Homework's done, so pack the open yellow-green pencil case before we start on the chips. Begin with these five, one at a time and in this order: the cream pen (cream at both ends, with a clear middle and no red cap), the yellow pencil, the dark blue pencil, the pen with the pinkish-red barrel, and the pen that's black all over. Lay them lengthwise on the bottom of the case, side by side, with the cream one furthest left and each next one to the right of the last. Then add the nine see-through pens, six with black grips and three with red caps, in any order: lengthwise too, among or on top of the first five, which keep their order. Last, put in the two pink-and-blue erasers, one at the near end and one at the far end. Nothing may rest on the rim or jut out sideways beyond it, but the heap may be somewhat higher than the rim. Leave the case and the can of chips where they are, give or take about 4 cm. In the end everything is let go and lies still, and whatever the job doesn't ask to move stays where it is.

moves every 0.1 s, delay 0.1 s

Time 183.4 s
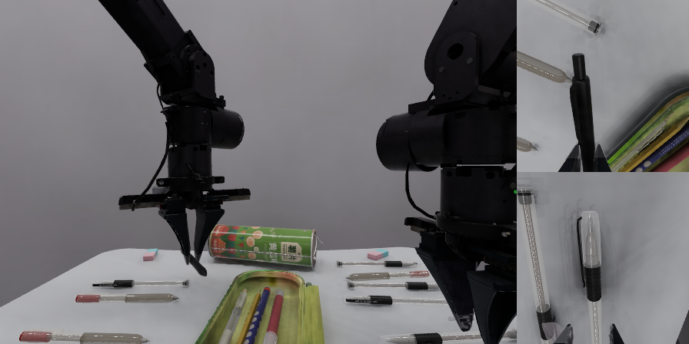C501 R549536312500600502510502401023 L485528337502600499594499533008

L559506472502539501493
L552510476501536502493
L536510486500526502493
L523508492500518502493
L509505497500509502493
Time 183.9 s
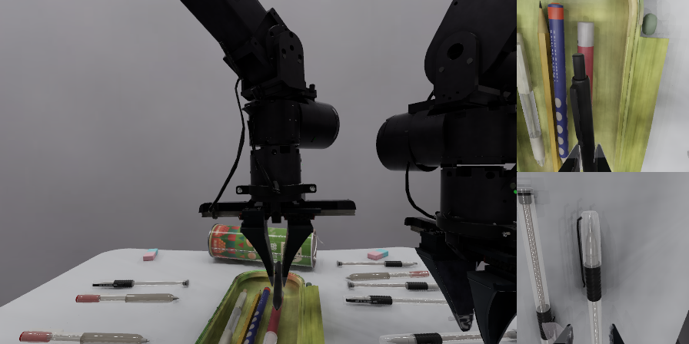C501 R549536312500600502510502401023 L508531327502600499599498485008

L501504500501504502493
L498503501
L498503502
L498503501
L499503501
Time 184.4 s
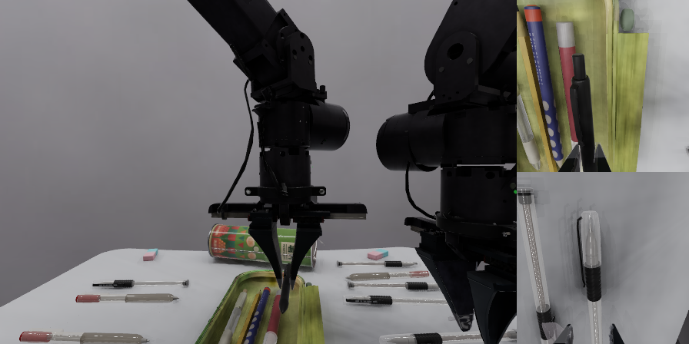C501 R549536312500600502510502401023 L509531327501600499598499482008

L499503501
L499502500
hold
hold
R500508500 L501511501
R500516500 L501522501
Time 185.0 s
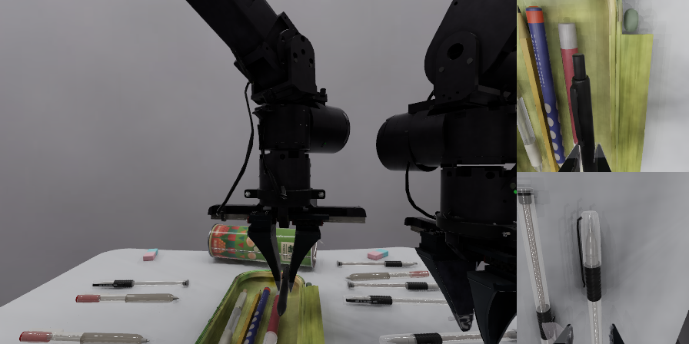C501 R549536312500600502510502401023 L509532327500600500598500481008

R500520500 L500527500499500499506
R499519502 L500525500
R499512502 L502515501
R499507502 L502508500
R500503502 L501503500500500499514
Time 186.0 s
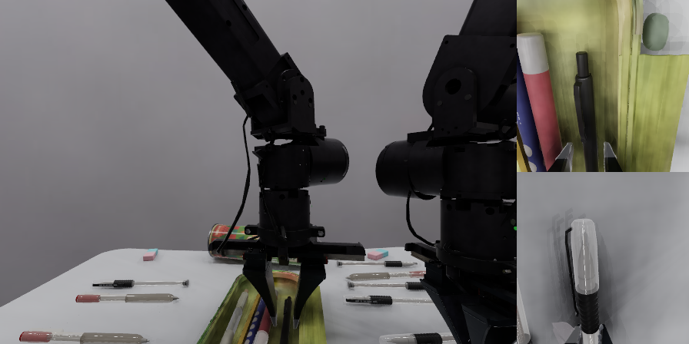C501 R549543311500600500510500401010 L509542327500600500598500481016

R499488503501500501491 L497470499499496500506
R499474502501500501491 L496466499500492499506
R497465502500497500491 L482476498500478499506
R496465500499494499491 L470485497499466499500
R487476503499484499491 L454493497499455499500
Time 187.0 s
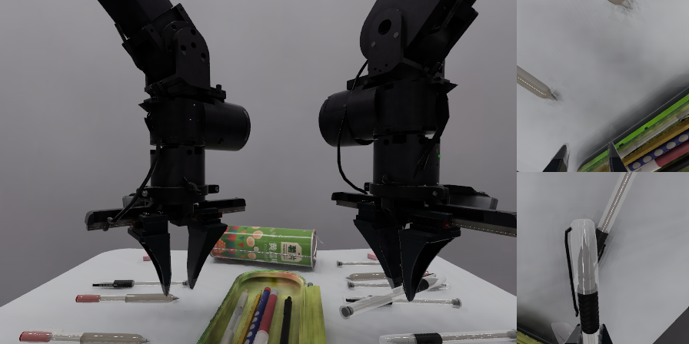C501 R531529319498600501559502419010 L474530324500600500568500573024

R453502519501459498491 L449509497500451499500
R454503518501459498491 L457513498500454499500
R460505516500462499491 L472512499501466499500
R465507514500465499491 L481510500501476499500
R476506510500474499491 L493504501501488498500
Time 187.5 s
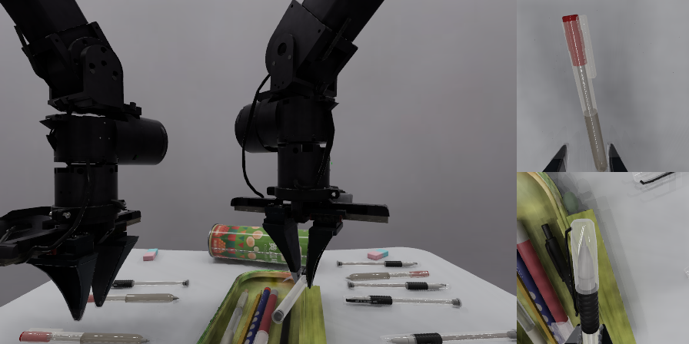C501 R510531327499600501594501466010 L455536323500600500514500599024

R484505506500481499491 L498501500500494499500
R493503503500490499491
R498501502500496500491
hold
hold
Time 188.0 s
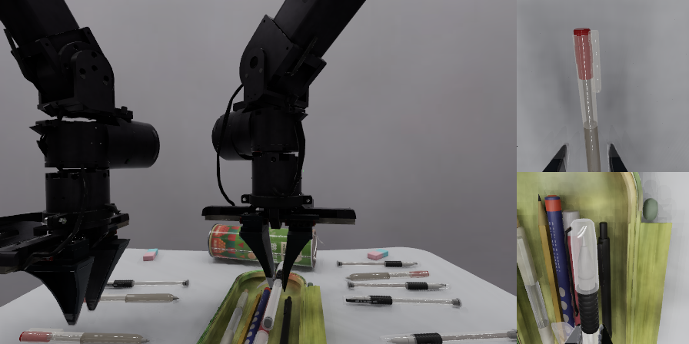C501 R506532329499600500598501482010 L455536323500600500509500600024

hold
R500508501 L500508500
R500515502501499500491 L500516500
R500519501501499500507 L500521500
R500518502 L500520500
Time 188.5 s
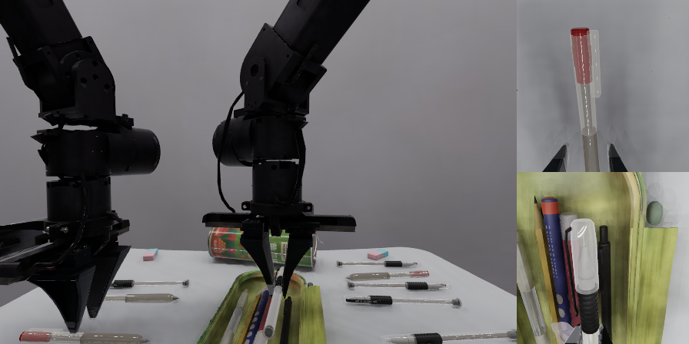C501 R506536328499600500598501482011 L455540323500600500509500600024

R499512502 L500513501
R500507502 L500507500
R500503502501500500514 L499504500500500500481
R500502502 L499503499500500500481
R500502501 L499503499500500500491
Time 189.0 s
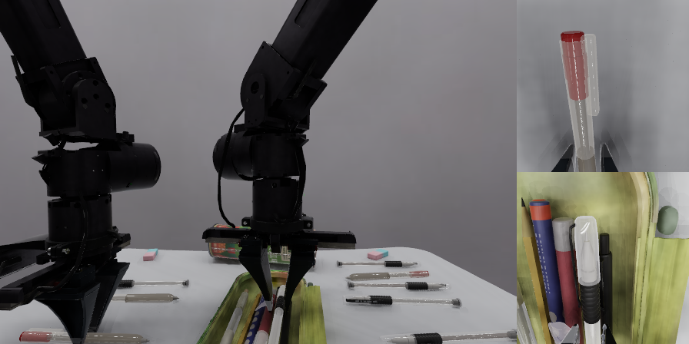C501 R506539329499600500598501483023 L455543324501600501509499600010

R500501501500500500494 L499502499
R500501501500500500493 L499502499
R500501501500500500495 L499502499
L499502499
L499502499
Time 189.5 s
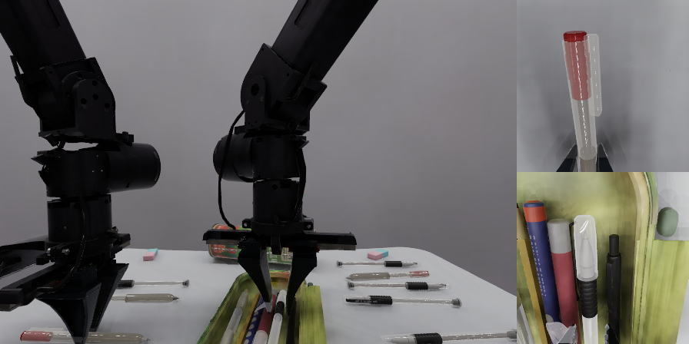C501 R506539329499600500598501483017 L455543324501600501509499600010

L499502499
R500491500 L499488499
R500483500 L499474499
R504477499500504500506 L502464499500505500491
R506474499500508500506 L505462500499510500491
R520481496500522500500 L517474500499527501491
R534488494500533500500 L528485502499542501491
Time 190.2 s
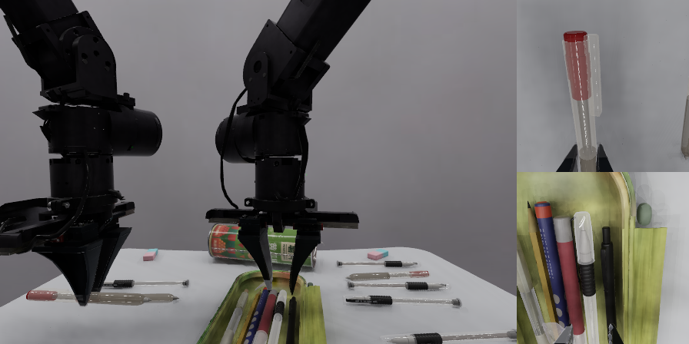C501 R508532328499600501596501473022 L458530324502600501521498598010

R550494492499544500500 L544494504500555501491
R560497493500550501500 L552498507500562502491
R564500491500553501500 L558501508500565502491
R562503491501553501500 L556502509501566502491
R553509492501548502500 L549504508501561502491
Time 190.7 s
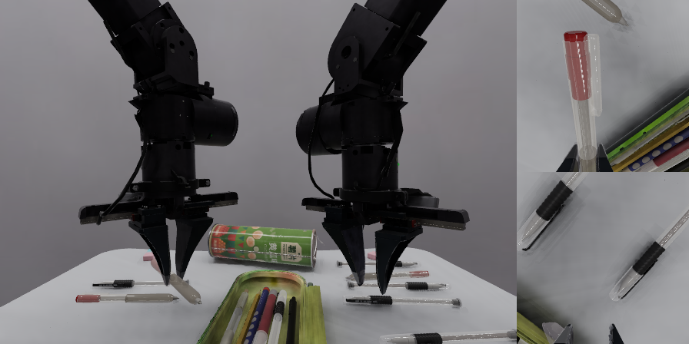C501 R537531324501600500552500415022 L483529327502600499591498542010

R547514493501545502500 L542505507501557502491
R531513496500533502500 L527505505501542502491
R520510497500523501500 L517504503501530502491
R507504499501512501500 L507501503501516502491
R502501498500505501500 L502500502501507501491
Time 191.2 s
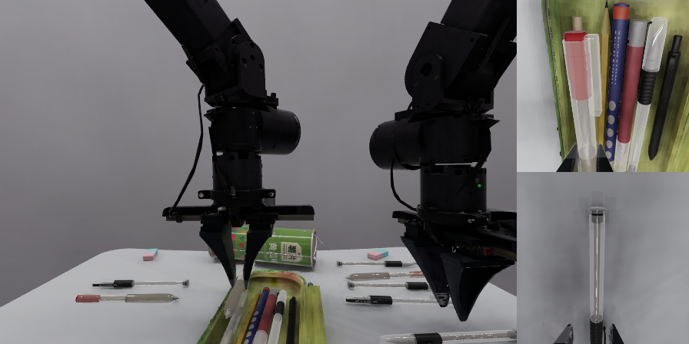C501 R552536322501600501507500400022 L496532329501600499599499483010

L499499502
L499499502
L499499502
L499499502
hold
hold
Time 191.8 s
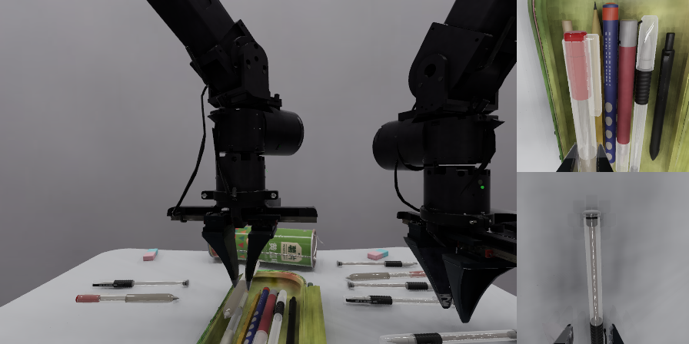C501 R552536322500600501507501400022 L496532329501600499598499481010

hold
hold
R500509499 L500507501
R500517500 L501514501
R500521501 L501519501501500500507
R500520502 L500519500
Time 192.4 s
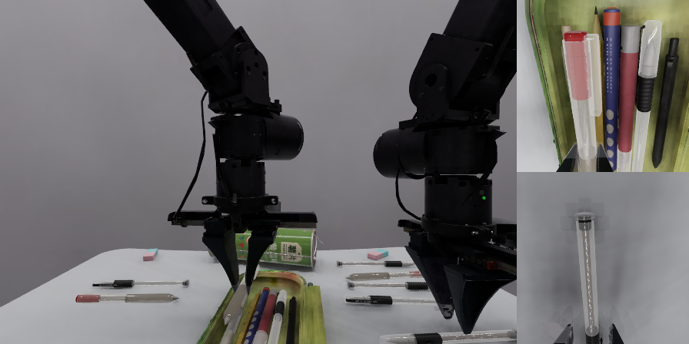C501 R552540321500600500506500400022 L496536329500600499598500481010

R499513502 L501512500
R499507501 L501507500
R499503501501500500478 L501504500500500500514
R500503501501500500478 L501503500
R500503504502500500489 L500502500
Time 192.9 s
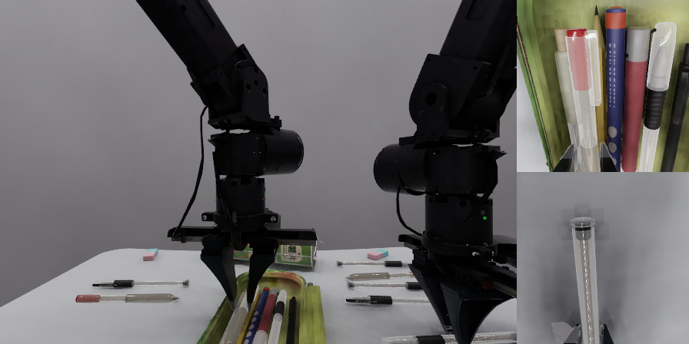C501 R552543321500600500506500400011 L496539329500600500598500481022

R500503504502500500490 L500501500500500500494
R500503504502500500490 L500501499500500500493
R500503504502500500490 L500501500500500500495
R499503504
R499503504
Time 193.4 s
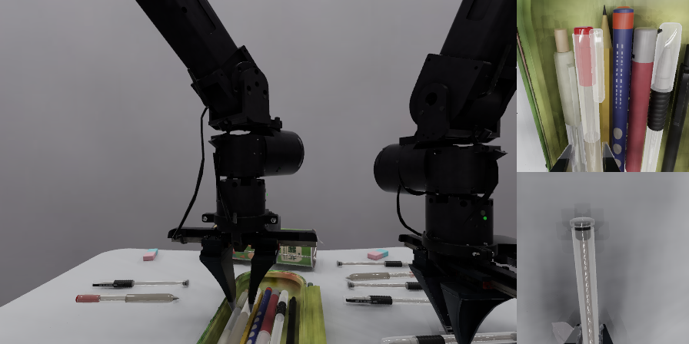C501 R552543321500600500506500400011 L496539330500600500598500481017

R500503504
R500489504 L500492500
R500475504 L500482499
R498465503501497500490 L498475500500496500507
R496464500499494499490 L497472502500492499507
R485476500499483499490 L487480506500478499505
R474486501499473499490 L477487508499465500500
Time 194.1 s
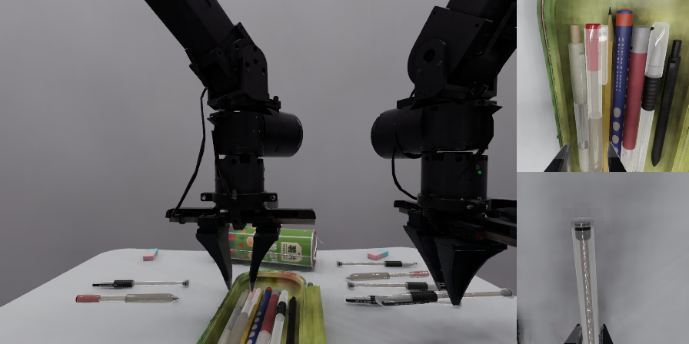C501 R549530323499600502513502401011 L495531330500600500600500491023

R461495504500464499490 L464493512499454500500
R452499506500460498490 L458496514499448499500
R448501508500458498490 L456496517500445499500
R448501508501458498490 L457496518501445498500
R449503508501458498490 L457499517501445498500
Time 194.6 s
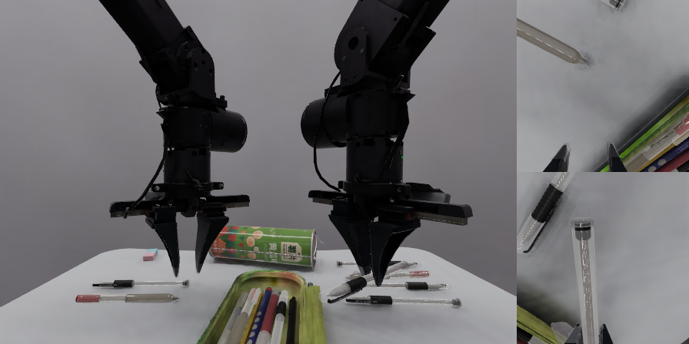C501 R526529326498600501567502426011 L475530338499600500577501564024

R448504508501457498490 L457503517500445498500
R455506507500460498490 L463508515500449498500
R461507506500463498490 L468512513500453498500
R474507504500473498490 L480512509501466498500
R483506503501480499490 L487511506500476498500
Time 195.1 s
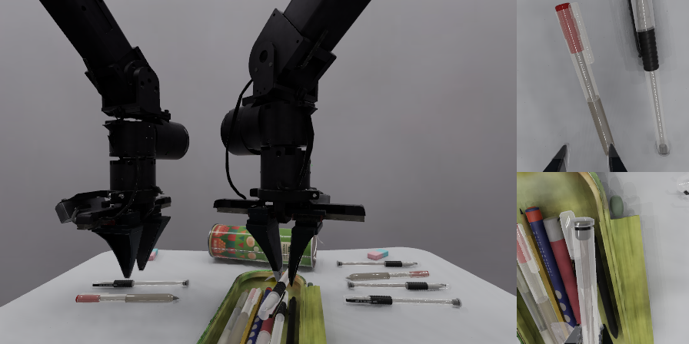C501 R505531329498600500596502473011 L457534345500600501514499599024

R493503502501490499490 L495506502500487499500
R497501502501495499490 L499502500499494499500
R499501501
hold
hold
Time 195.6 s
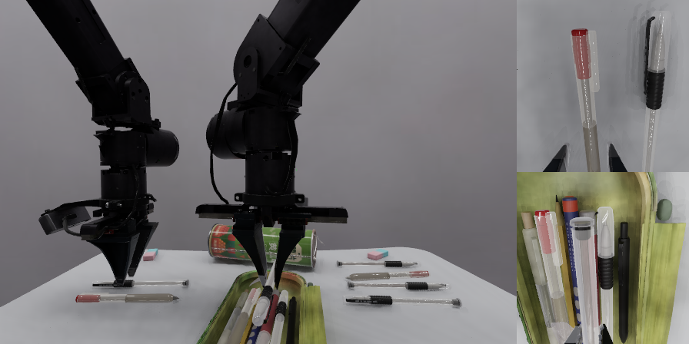C501 R504532329499600500598501482011 L456536346500600501504499600024

hold
hold
hold
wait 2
R500506500 L501509500
R500512501 L501518500
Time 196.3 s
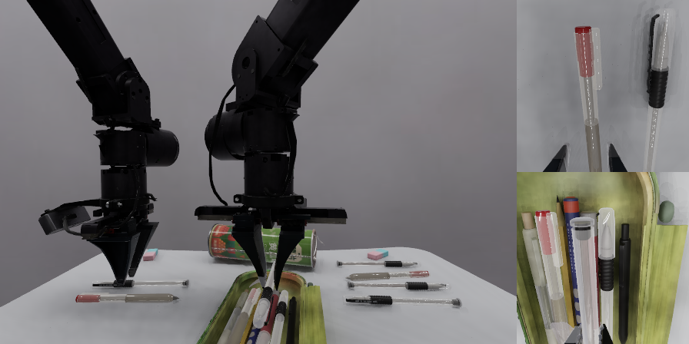C501 R503532329499600500598501482011 L456536345500600500503500600024

R500515501500500500507 L500522500
R500515500 L500520501
R500509501 L501513502
R500505501 L501507502
R500502501501500500514 L501504501501500499482
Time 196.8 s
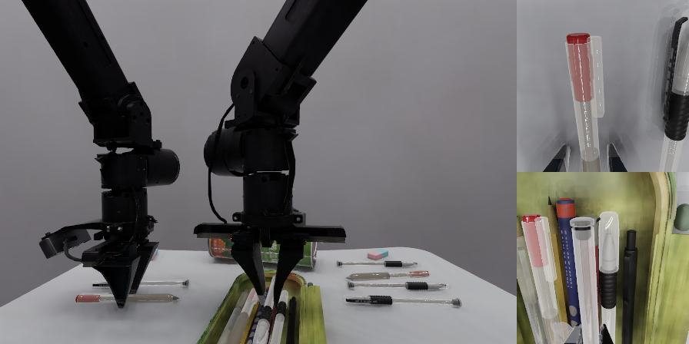C501 R503537329500600500598500483011 L456543345500600499503501600024

L501504501501500499482
L500503498500500500491
R501501499500500500494 L499503496
R501501499500500500493 L500504495
R500500500500500500495 L500503496
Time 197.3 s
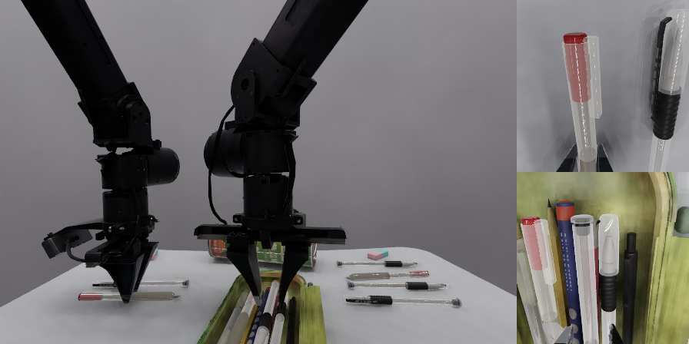C501 R504538329500600501598500483018 L456543347501600502503498600010

L500503496
L500503496
L500503495
R500492501 L500489496
R500485500 L500475496
R503480500500503500506 L502464496499504500490
R505477501500507501506 L506459500501508499490
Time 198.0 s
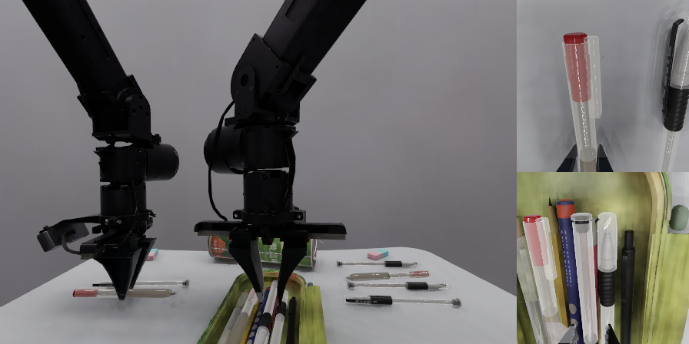C501 R504535329500600501598500482019 L456537345500600499503501600010

R516483504500520501500 L516471495501523500491
R526489507499531501500 L525482490501535500491
R539495510499540501500 L538491486501546501491
R547497513499545501500 L546494485502552500491
R550497514500547501500 L551496485502555500491
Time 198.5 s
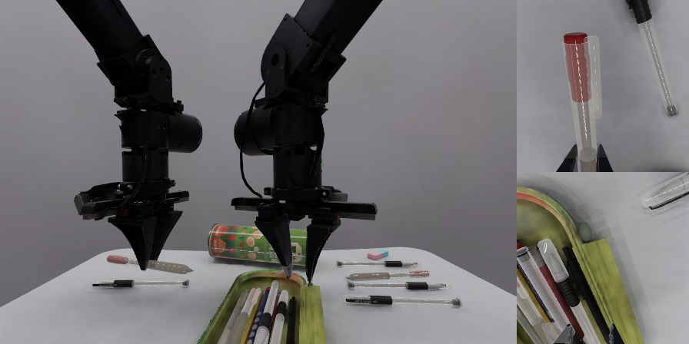C501 R517530333501600500581500441023 L470529340502600499554500584010

R550498515500547502500 L549499484501555501491
R549501514500547502500 L549499484502554502491
R549504514500547502500 L549500484502554501491
R543509512500544501500 L543503486502551501491
R537513510500540501500 L536505488502547501491
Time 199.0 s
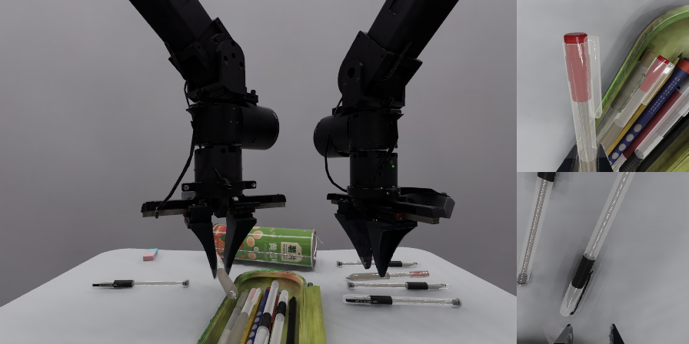C501 R542532340501600501521500402023 L494530331501600498599499517010

R525513507500530502500 L524504493502535501491
R516512504500521501500 L517502497502525501491
R506507501500511501500 L507500501502513501491
R502503500500505501500 L502499503502505500491
L500498503
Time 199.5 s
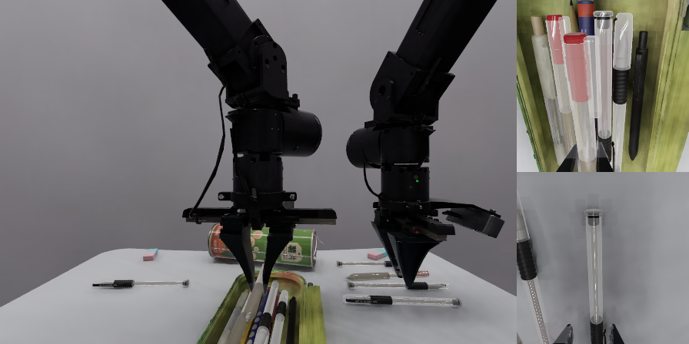C501 R549536342501600502492502400023 L501532328500600498598499483010

R500501498 L500498503
R500501498 L501497504
R500501498 L501497504
L501497504
L501498503
